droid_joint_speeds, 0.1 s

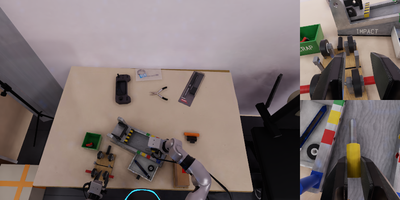R joints -84 -47 60 8 36 54 58, 317 -37 100, 3 48 -87, 99 -16 -5, 16. L joints 7 103 -66 -31 -33 -55 51, 190 214 102, 94 -20 -29, -25 -96 -13, 32. Camera 67 -24 1099, 48 3 -88, 5 -100 -1

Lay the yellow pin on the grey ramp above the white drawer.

[0.08, 0.06, 0.03, 0.09, -0.05, -0.12, -0.02, 1.00, -0.46, 0.42, 0.46, -0.63, -0.85, 0.87, -0.14, 0.60]
